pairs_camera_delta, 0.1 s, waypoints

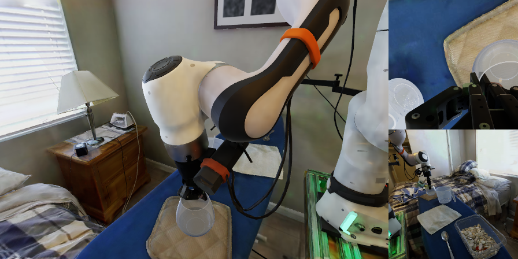R 25 171 496, 21 77 60, -60 59 -55, 7. Camera 438, 0 -91 -41

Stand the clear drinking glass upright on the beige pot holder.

position x=-4 y=+2 z=+1 rotation rx=+1.3 ry=+0.1 rz=+1.2 grip=-7
